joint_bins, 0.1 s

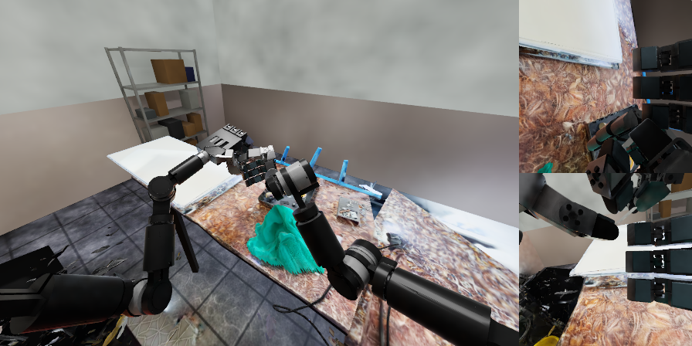R joints 152 -105 -106 -65 -38 77 102, 635 73 232, -1 98 -21, -50 18 85, 21, tips -113 -70 127, -96 -96 124, -72 -114 124, -49 -131 117. L joints -115 -95 -106 106 -49 -50 -119, 629 67 236, 22 -12 -97, 97 -1 23, 28, tips -111 67 130, -106 107 117, -77 120 120, -53 137 116. Torso joints 179. Base. Camera 34 1 600, 83 -1 -55, 0 -100 0

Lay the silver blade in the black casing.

128 128 128 128 128 128 128 0 128 125 125 135 137 121 138 143 117 137 142 117 128 128 128 128 127 128 127 59 128 127 129 128 128 128 128 128 128 128 128 128 128 128 128 128
